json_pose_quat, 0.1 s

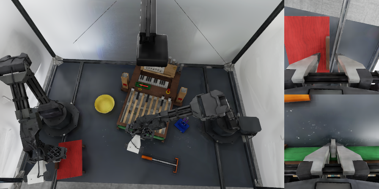R -75 7 33, -9 1 -100, 24 97 -1, 10. L -222 400 129, -16 -3 -99, -19 98 0, 35. Camera -283 6 998, 43 0 -90, 4 -100 2
{"right": {"position": [-0.075, 0.007, 0.033], "rotation": [0.043, -0.121, -0.992, 0.000], "gripper": 0.010}, "left": {"position": [-0.222, 0.400, 0.129], "rotation": [0.081, 0.094, -0.992, 0.006], "gripper": 0.035}}

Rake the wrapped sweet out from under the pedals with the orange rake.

{"right": {"position": [-0.075, 0.011, 0.058], "rotation": [0.043, -0.122, -0.992, -0.003], "gripper": 0.000}, "left": {"position": [-0.209, 0.377, 0.161], "rotation": [0.087, 0.126, -0.988, 0.002], "gripper": 0.036}}
